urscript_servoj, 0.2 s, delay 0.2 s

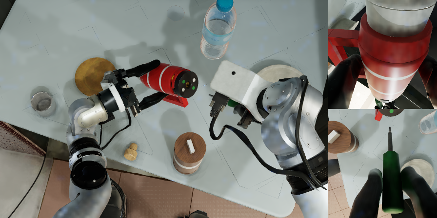R joints -123 -61 99 12 51 53 69, 329 -128 245, 26 29 -92, 93 -34 16, 18. L joints -60 -7 101 52 -83 76 59, 404 28 120, 59 -80 -3, 56 38 73, 59. Camera 87 -28 937, 30 4 -95, 15 -99 0
servoj([-2.1524, -1.0639, 1.7244, 0.2129, 0.8904, 0.9269, 1.2087]) # right
rq_move(191) # right
servoj([-1.0388, -0.1245, 1.7636, 0.9161, -1.4556, 1.3184, 1.0265]) # left
rq_move(43) # left

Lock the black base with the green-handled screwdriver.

servoj([-1.6356, -1.7122, 1.6497, -0.2391, 1.2025, 0.4306, 0.6602]) # right
rq_move(239) # right
servoj([-1.0363, 0.0695, 1.2936, 0.9157, -1.0707, 1.3153, 0.5486]) # left
rq_move(88) # left
